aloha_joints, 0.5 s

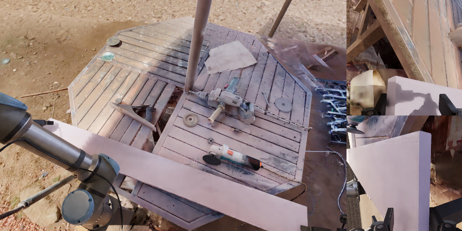R joints -131 -125 -99 -100 123 -67, 311 -560 42, -13 86 -50, 5 -50 -87, 48. L joints 2 -127 -92 -93 58 88, 262 797 40, 58 -55 -60, 4 -72 70, 68. Camera 92 -41 1010, 45 21 -87, 41 -91 0
[0.036, -2.217, -1.606, -1.631, 1.007, 1.533, 0.77, -2.289, -2.182, -1.732, -1.751, 2.148, -1.166, 0.55]

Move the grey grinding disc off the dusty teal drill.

[0.038, -2.195, -1.509, -1.745, 1.008, 1.534, 1.00, -2.264, -2.066, -1.708, -1.727, 2.132, -1.029, 1.00]
